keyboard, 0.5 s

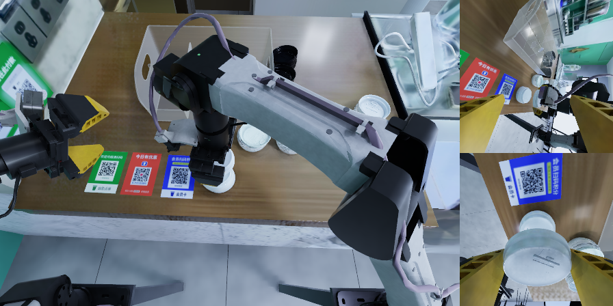R -32 449 223, -1 100 -3, 18 3 98, 80. L -235 346 225, 58 48 66, 46 -86 22, 94. Camera 557, 0 88 47, 100 0 0

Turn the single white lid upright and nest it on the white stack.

R> f17 s1 x6
